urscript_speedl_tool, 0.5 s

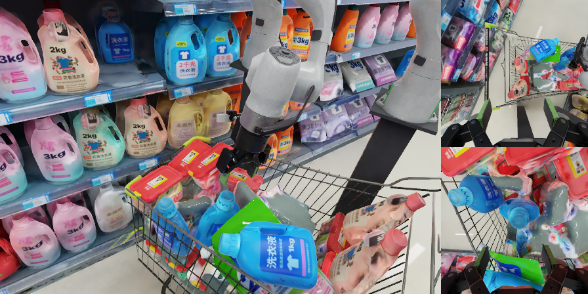R 86 525 548, -18 98 -5, 84 18 52, 88. L 520 49 504, -27 88 -40, -84 -2 54, 88. Camera 1454, 5 61 79, 100 -8 0

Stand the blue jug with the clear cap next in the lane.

speedl(in_tool([0.001, 0.001, 0.004, 0.01, -0.01, 0.00]), a=5) # right
rq_move(0) # right
speedl(in_tool([0.000, 0.000, 0.000, 0.00, 0.00, 0.00]), a=5) # left
rq_move(0) # left
